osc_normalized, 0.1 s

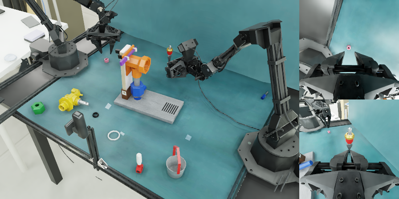R 207 38 69, 32 90 -29, 94 -34 0, 6. L 133 337 65, 1 -1 -100, 45 -89 2, 37. Camera -682 -439 796, 61 40 -69, 55 -84 0

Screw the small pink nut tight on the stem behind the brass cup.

[0.000, 0.000, 0.000, 0.000, 0.000, 0.000, 1.00, -0.002, 0.002, 0.003, 0.000, 0.000, 0.000, -0.08]
